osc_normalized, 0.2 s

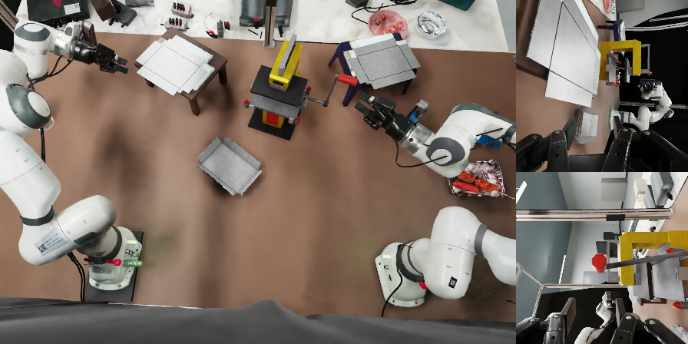R 450 -298 371, 61 79 0, 0 0 -100, 51. L 629 536 244, -15 -95 -29, -4 -29 96, 51. Camera -145 14 1286, 35 0 -94, 5 -100 2

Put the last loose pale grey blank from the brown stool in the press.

[0.000, 0.000, 0.000, 0.000, 0.000, 0.000, -0.17, -0.050, -0.089, -0.142, -0.106, 0.020, -0.055, -0.17]
